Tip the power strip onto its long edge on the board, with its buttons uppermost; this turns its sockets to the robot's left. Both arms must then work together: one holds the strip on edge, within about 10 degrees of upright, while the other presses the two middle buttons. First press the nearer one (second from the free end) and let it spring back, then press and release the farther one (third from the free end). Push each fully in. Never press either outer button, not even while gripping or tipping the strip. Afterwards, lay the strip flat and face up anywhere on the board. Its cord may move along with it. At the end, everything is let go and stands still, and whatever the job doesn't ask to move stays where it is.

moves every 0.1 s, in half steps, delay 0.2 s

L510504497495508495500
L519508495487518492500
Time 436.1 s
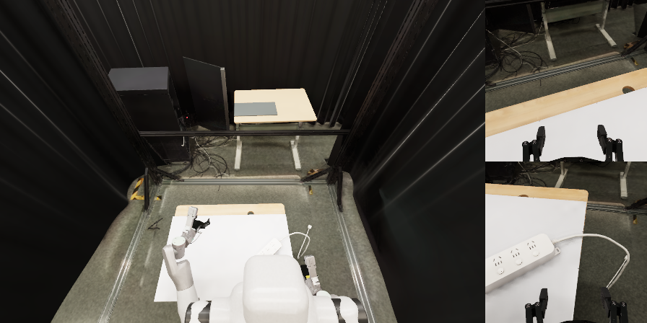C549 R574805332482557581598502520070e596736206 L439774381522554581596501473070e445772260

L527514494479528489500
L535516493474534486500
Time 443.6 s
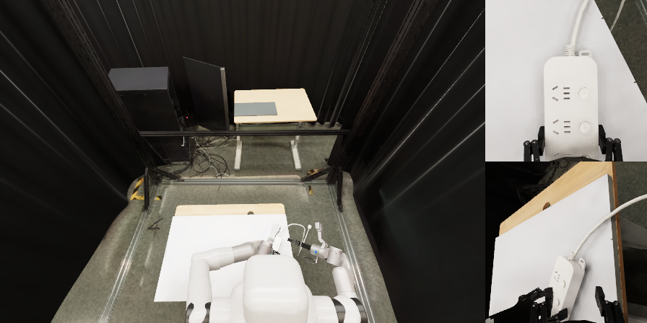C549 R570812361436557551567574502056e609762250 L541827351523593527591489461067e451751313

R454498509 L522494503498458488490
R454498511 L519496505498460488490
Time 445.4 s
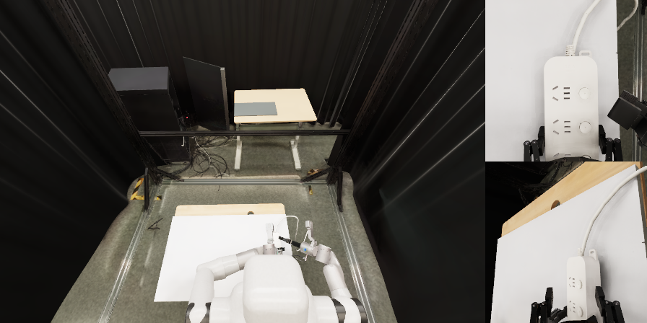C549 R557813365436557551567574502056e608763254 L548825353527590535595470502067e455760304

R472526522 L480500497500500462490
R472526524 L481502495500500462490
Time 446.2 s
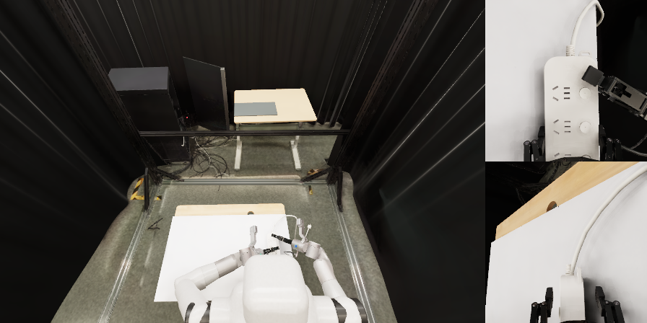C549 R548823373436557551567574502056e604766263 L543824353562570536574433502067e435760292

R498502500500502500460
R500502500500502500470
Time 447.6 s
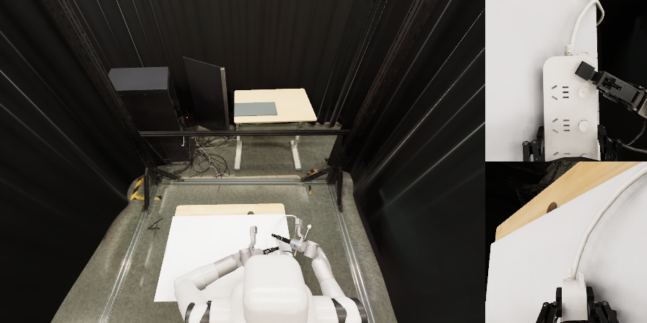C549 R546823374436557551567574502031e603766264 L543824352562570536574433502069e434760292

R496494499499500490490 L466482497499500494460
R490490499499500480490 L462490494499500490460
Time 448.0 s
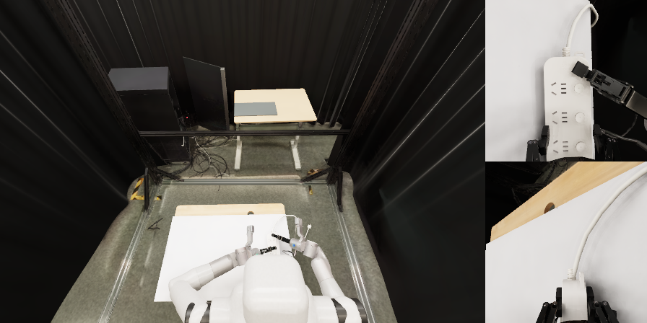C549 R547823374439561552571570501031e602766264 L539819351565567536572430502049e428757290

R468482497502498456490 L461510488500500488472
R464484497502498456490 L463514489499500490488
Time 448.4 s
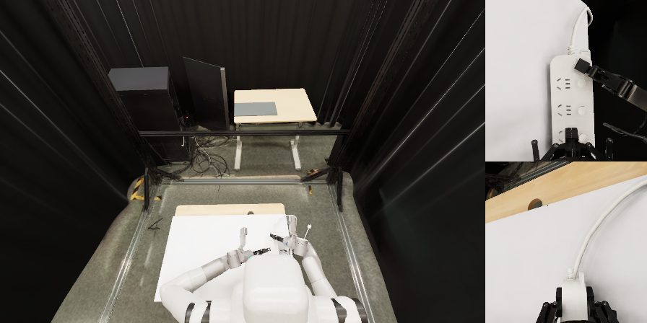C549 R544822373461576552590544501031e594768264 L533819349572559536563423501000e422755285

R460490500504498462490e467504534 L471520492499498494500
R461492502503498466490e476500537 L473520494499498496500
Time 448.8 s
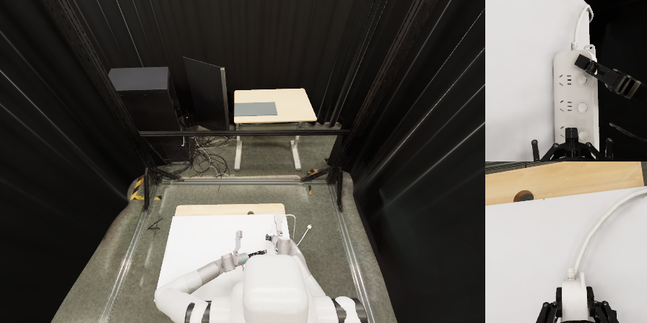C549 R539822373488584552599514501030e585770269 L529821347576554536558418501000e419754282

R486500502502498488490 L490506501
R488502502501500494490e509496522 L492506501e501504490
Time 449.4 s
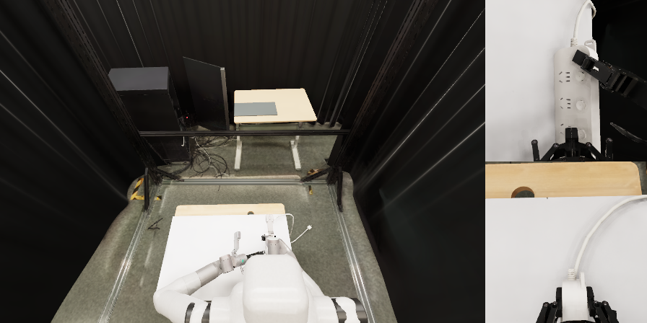C549 R536822373499584554600500502031e584769274 L527822346576554536558418502000e418754280

hold
hold
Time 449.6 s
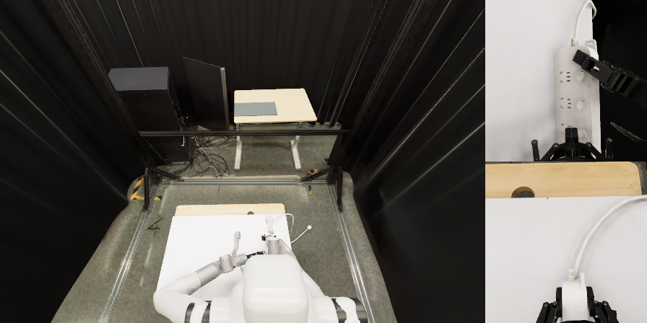C549 R536822373499584554600500502031e584769275 L527822346576554536558418502000e418754280

hold
L504502501
R502502500 L510502499
R502504500 L518500501
Re514496512 L522498501
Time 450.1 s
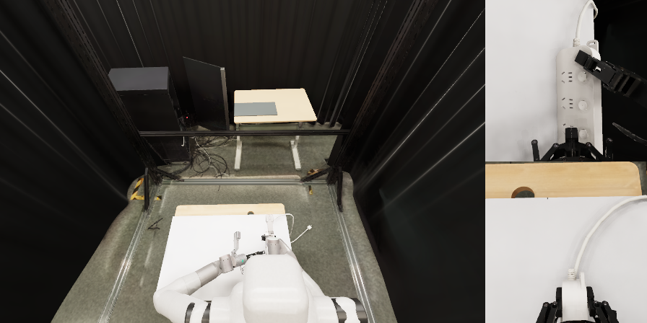C549 R536822373498584554600500502031e584769275 L527823347575555536558419502000e418754280

Re516496513 L522498499
L520498499
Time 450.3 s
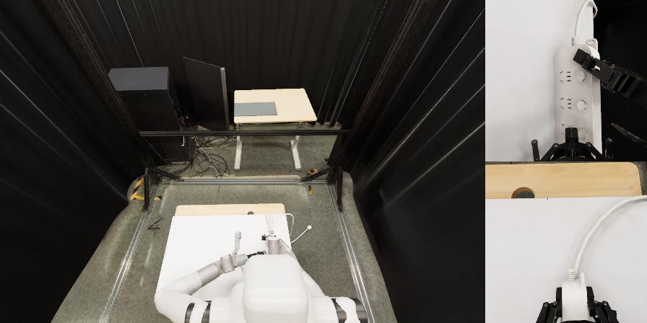C549 R536822373498584554600501502031e584769275 L528823347575555536558419502000e419755280

L518498501
R500504498 L516498500
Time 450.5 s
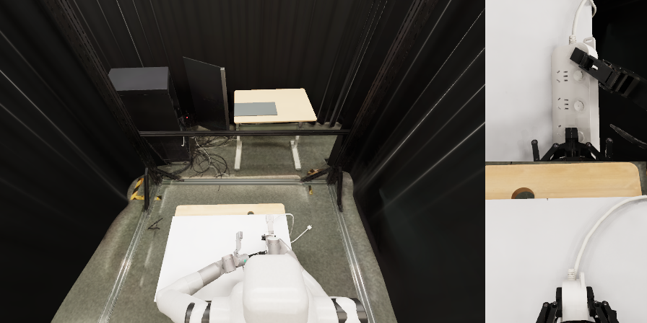C549 R536822374498584554600501502031e586769276 L530823347575555536558419502000e420755281

R501504496 L514498500
R501504496 L516496498
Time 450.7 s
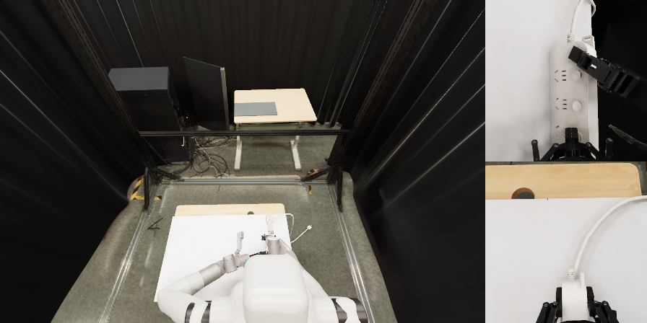C549 R536822374498584554600500502031e586769276 L531823347575555537558419502000e421756281

R501502496e509498507 L512496500
R499504496e509498507 L510496497
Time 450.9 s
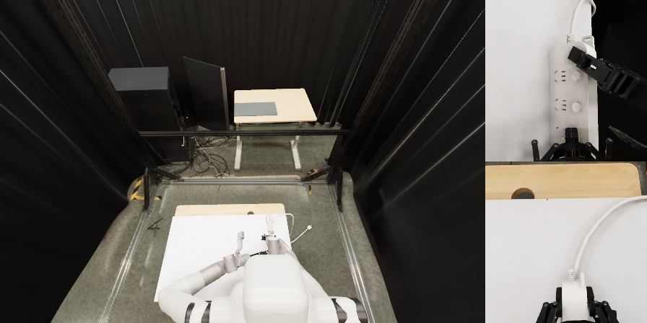C549 R536822374499584554600500502031e586769276 L532823347575555537558419502000e422756281

R496502497 L508496497
R496504497 L508496497
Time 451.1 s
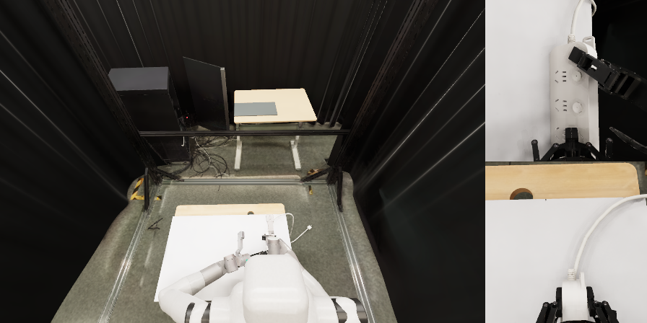C549 R536822374499584554600500502031e587769277 L532823347575555537559419503000e422756281

R497504495 L508496497
R497504495 L508496497
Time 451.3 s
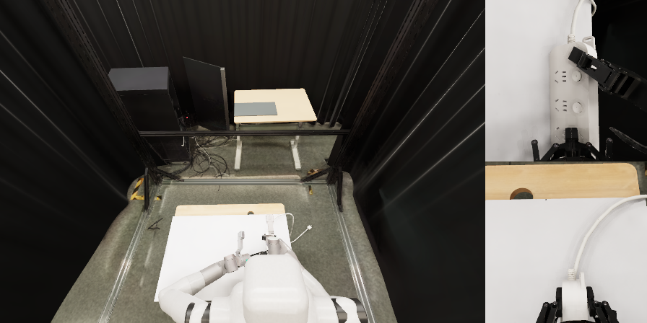C549 R536822374499584554600500502031e587769277 L532823347575555537559419502000e422756281

R497504495 L507496497
R497504495 L507496497
R497504495 L499496496
R497504495 L490496497
R497502495 L484496502
R497502495 L477500507
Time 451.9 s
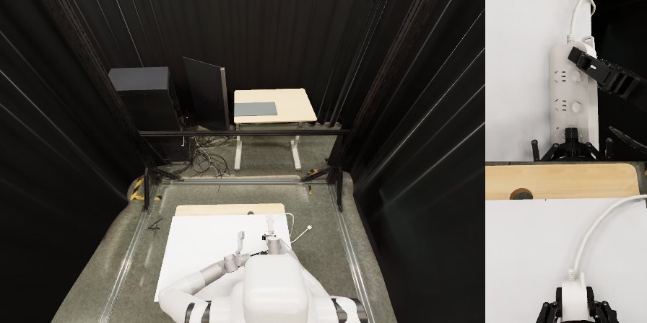C549 R536822374499584554600500502031e587769277 L532823347575555537558419502000e422756281

R497504495 L478502525
R497502495 L480502542
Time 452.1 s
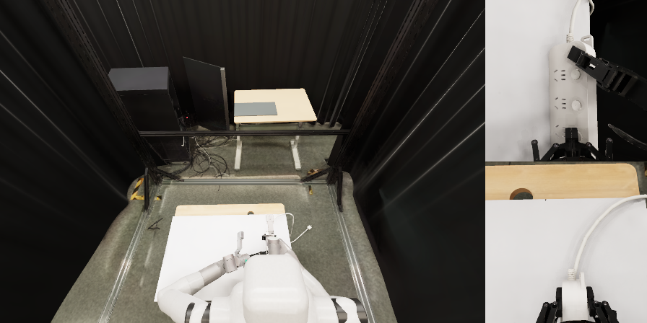C549 R536822374499584554600500502031e587769277 L531822347576554536557418502000e421756281

R497502495 L489502551
R497502495 L497500550
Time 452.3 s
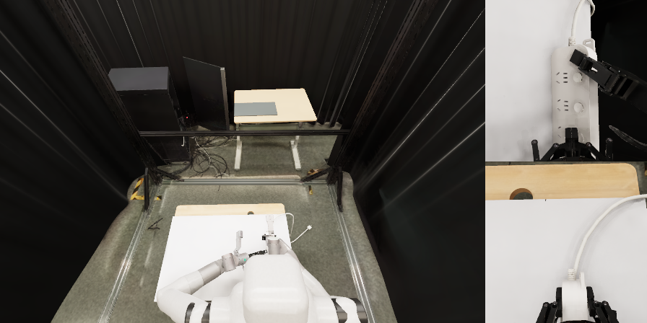C549 R537822374499584554600500502031e587769277 L529822349576554536557418502000e421755282

R497502495 L501500536
R497502495 L502500525
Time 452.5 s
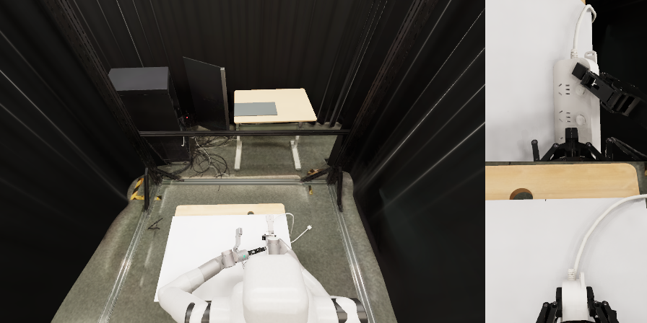C549 R537822374499584554600500502031e587769277 L529823353576554536558418502000e422755284

R497502495 L506502511
R497504495 L507502507
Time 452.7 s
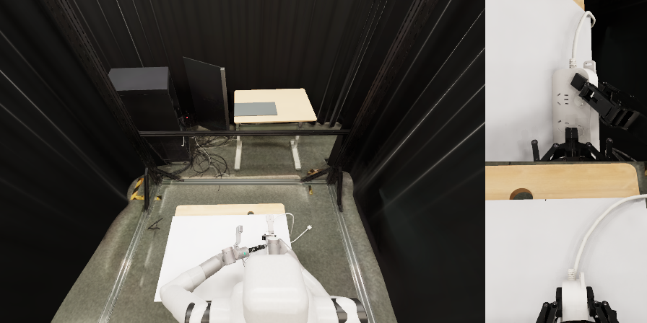C549 R537822374499584554600500502031e587769277 L530822356576554536558418502000e423756286

R497502495 L507502505
R497502495 L507502505
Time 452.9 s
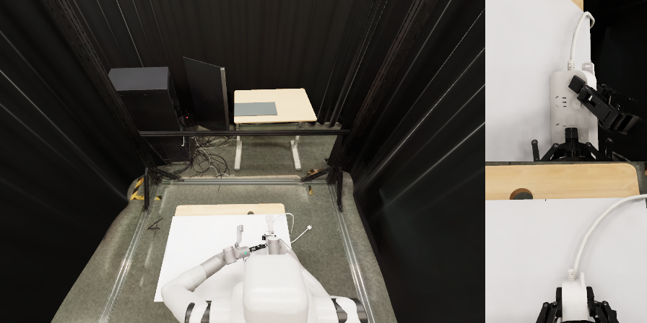C549 R537822374499584554600500502031e587769277 L531822357576554536557418502000e424756286

R497502495 L510500501
R497504495 L506500501
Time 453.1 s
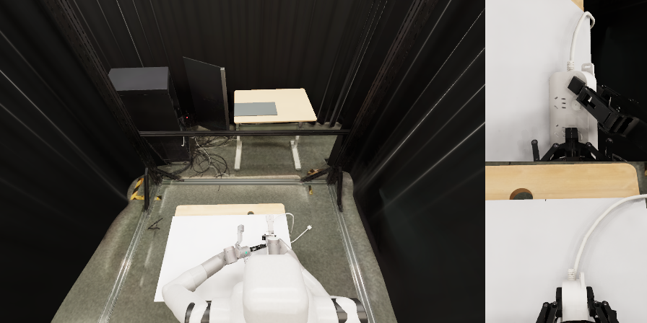C549 R537822374499584554600500502031e587769277 L532823357576554536558418502000e425757287

R495504495 L506500501
R495502495 L504498501
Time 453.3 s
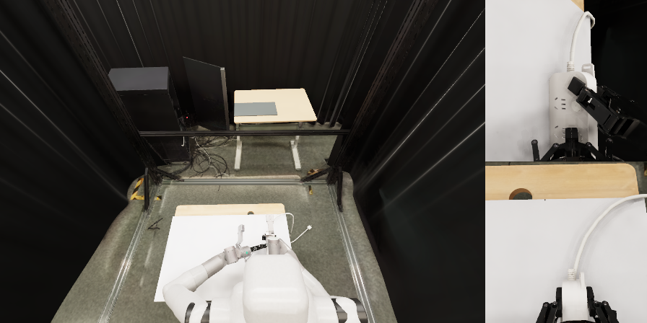C549 R537822374499584554600500502031e587769277 L532823357575555537558419502000e425757287

R495502495 L504498499
R493504495 L504498499e505506493
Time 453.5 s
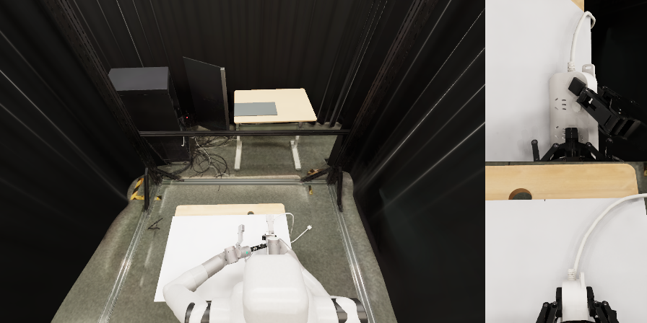C549 R537822374499584554600500502031e587769277 L532823357575555537558419502000e425757287

R493504495 L504498499
R495502495 L504498499
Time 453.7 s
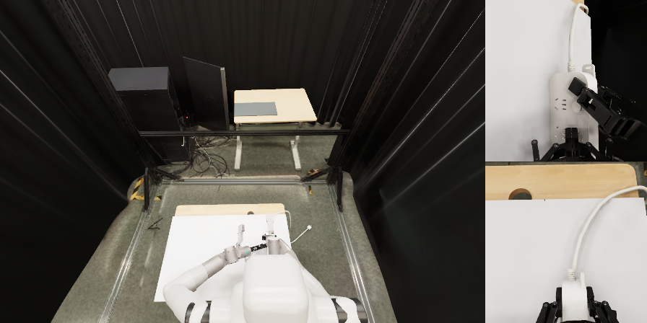C549 R537822374499584554600500502031e587769277 L532823357575555537558419502000e425757287

R495502495 L504498499
R493504495 L504496499
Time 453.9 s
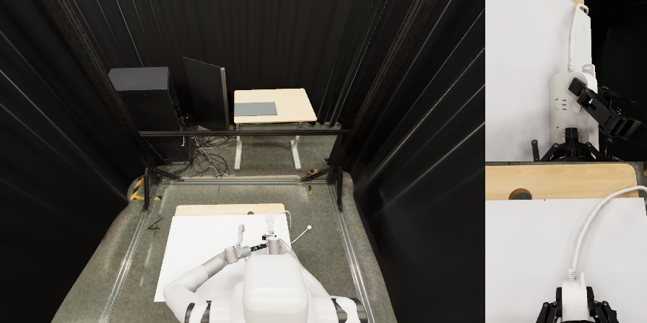C549 R537822374499584554600500502031e587769277 L532823357575555537558419502000e426758286

R493504495 L496496499
R495502495 L488498498
R495502495 L478496499
R493502495 L470498500
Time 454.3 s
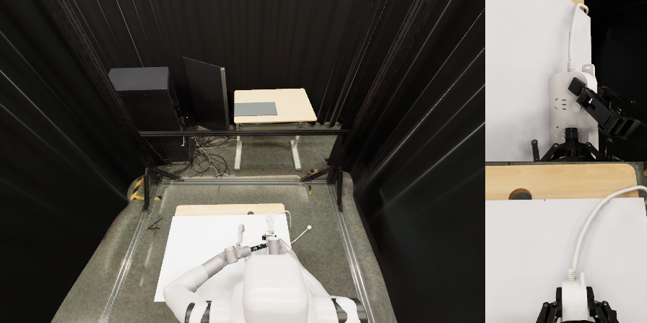C549 R537822374499584554600500502031e587769277 L532823357575555536558419502000e425757286

R497500495497498506490 L459492502
R499496496496498512490 L451488501
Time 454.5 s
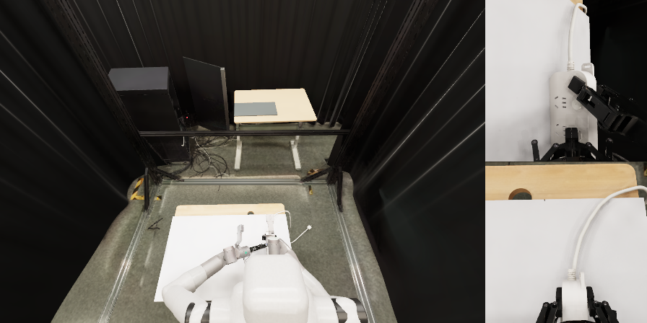C549 R537822374499584554600500502031e587769277 L531822357576554536557418502000e424757285

R507492497496498526490 L445476502
R514490500499500536490 L441466501
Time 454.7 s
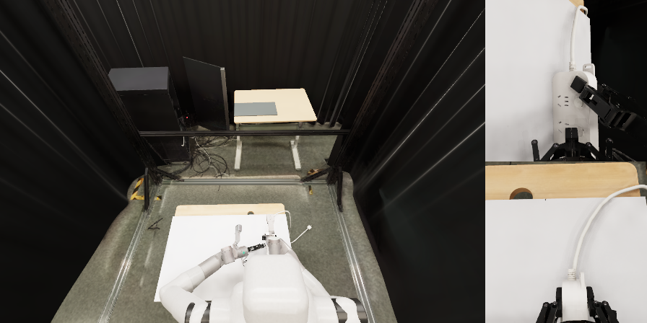C549 R537822374497584554600502502031e588769277 L527821357576554536557418502000e422755284

R526492502500502540490 L443458504500500500540
R530492502500502542490 L445454502500500500540
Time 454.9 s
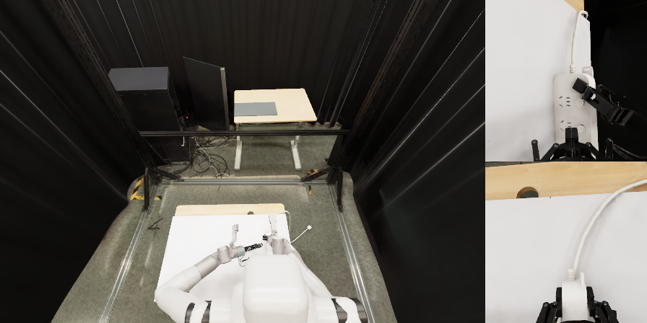C549 R536822373487585552599513503031e592768275 L522818356576554536557418502000e418752283

R532496505500502544490 L453454503500498502540e467472479
R532498505502502545490 L459458504502498502540e473476480
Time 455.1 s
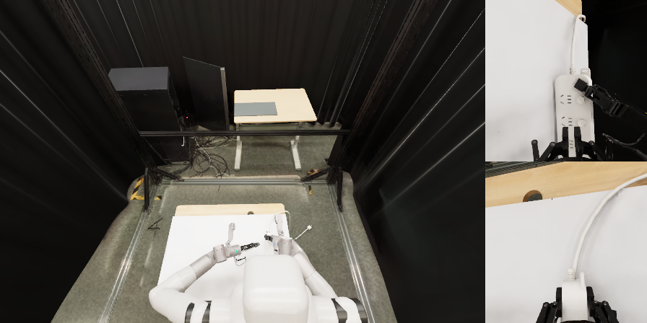C549 R538822373474582551596528503031e598767272 L518814356577554535557418502017e414749282

R532504503500502542490 L471470502500498500530
R532508503500502542490 L477482503500500502517
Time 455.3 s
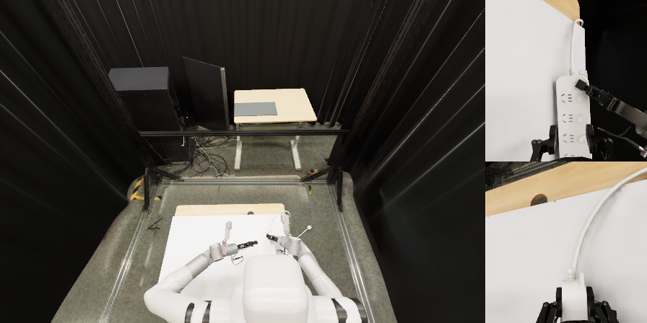C549 R540821373461576551590544503031e603766270 L514809356576554536557418502046e411746280

R530508504500502540514 L486492502500500502505
R528510504498502538512 L489498504
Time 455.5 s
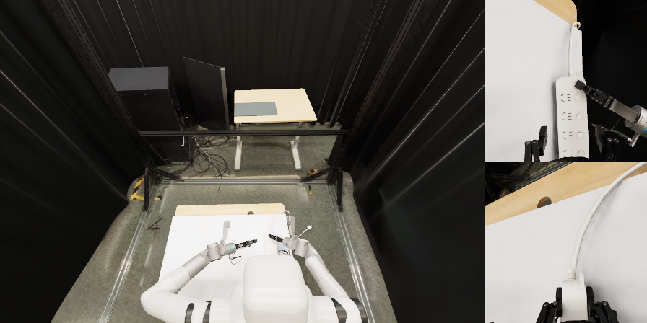C549 R542822373449569551581558503030e608764268 L512806356576554536557418502066e409745279

R519508505499502532539 L493500503
R518510505498502524530 L493502503
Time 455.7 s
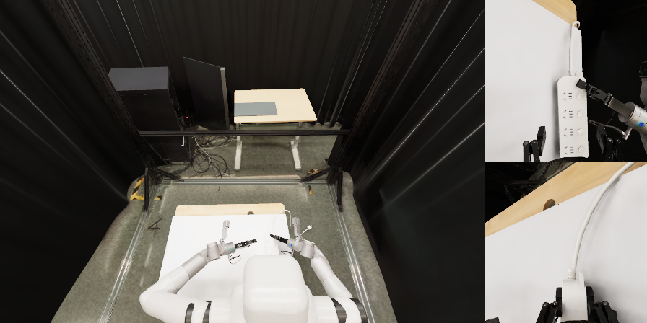C549 R545823373439561551572570502035e611763267 L511806356576554535557418502069e409744279

R515502506500500516520 L493502503
R517498509501500510500 L493502503
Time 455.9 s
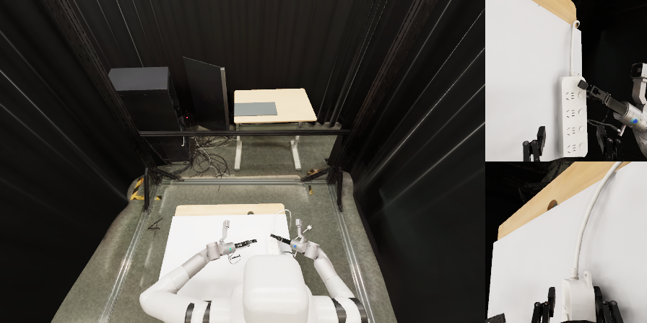C549 R546824372433554551564577501058e612762268 L511806356577554535557418502069e409744279

R517494509 L493502503
R517496507 L496502501
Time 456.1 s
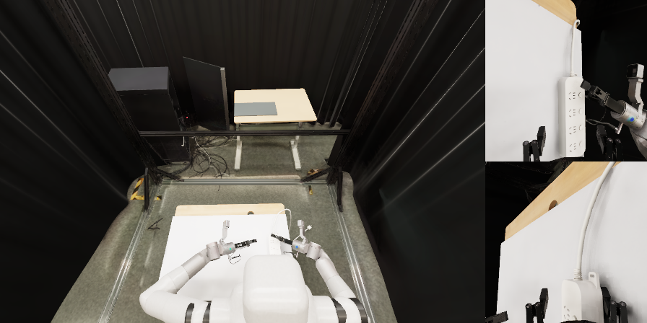C549 R548825373430551550560580501069e613762268 L511806356576554535557418502069e409744279

R519496507
R521496505
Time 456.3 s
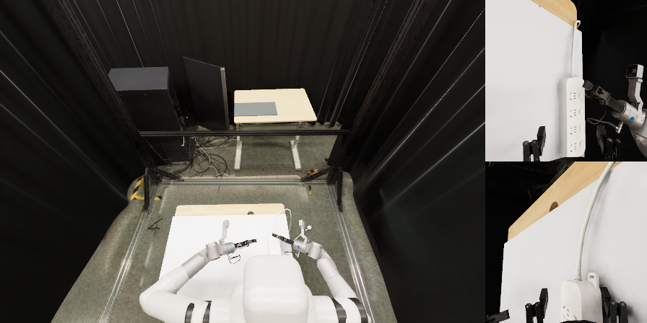C549 R549825373430550550558581501070e613761269 L511806356576554536557418502069e409744279

R523496505
R523496505
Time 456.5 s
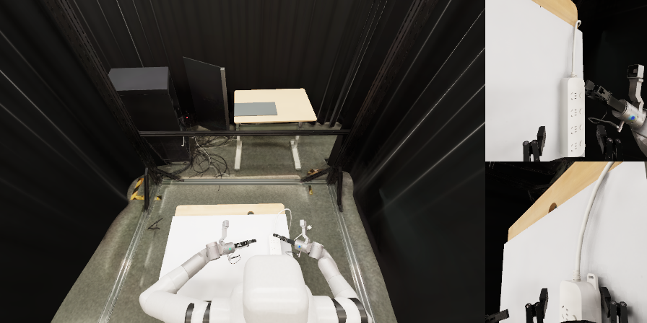C549 R551825373430550550558581501070e614761269 L510806356576554536557418502069e409744278

R514496504
R505496505
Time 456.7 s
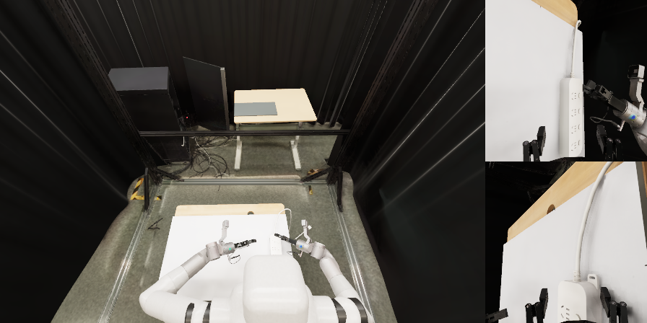C549 R553825373430550550558581501070e615760269 L510806356576554536557418502069e409744278

R499496504
R499496504
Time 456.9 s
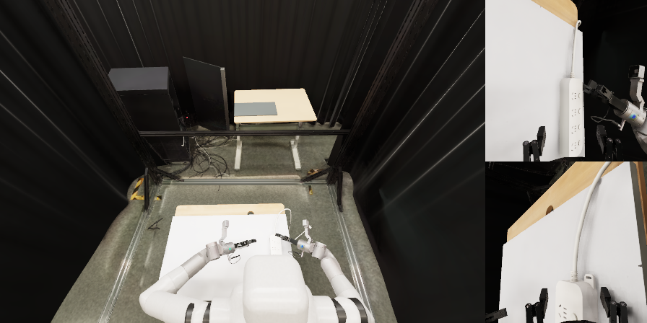C549 R555825373430550551559581501070e616760269 L510806356576554536557418502069e409744278

R500496502
R500496502
R500496502
R500496502
R500496502
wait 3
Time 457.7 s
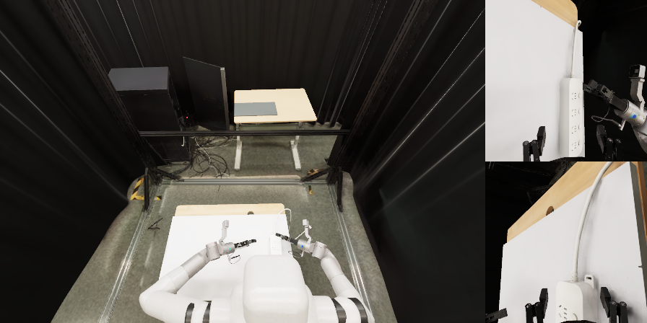C549 R555825374430550551559581501070e616760269 L510806356576554536557418502069e409744278

hold
R510494501
R520488501
R530472500
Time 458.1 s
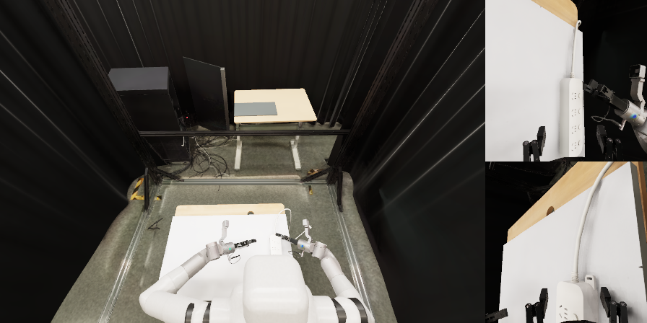C549 R555824374430550551559581501070e616760269 L510806356576554536557418502069e409744278

R533458499
R535446499
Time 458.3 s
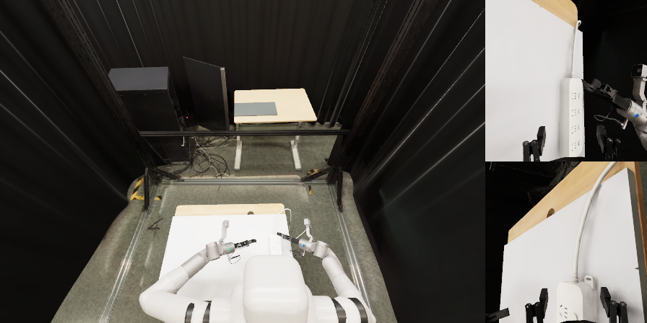C549 R557822374430550551558581501070e617759269 L510806356576554536557418502069e409744278

R533440499
R525450498
